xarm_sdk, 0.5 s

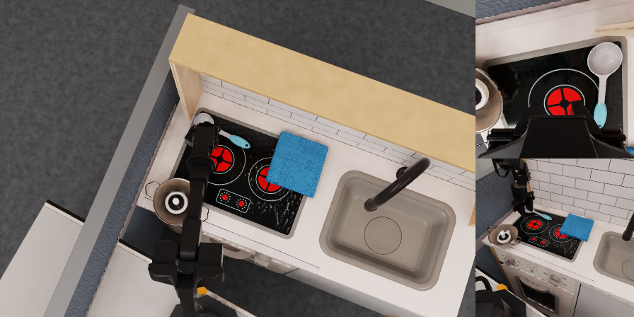R 321 163 58, -1 -1 -100, 100 -7 -1, 30. Camera 116 -15 1270, 18 9 -98, 47 -88 0
arm.set_servo_cartesian([321.4, 162.8, 58.3, -179.4, 0.8, 85.9])
arm.set_gripper_position(455)

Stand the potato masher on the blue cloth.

arm.set_servo_cartesian([253.0, 168.7, 70.2, -180.3, 0.5, 79.2])
arm.set_gripper_position(456)
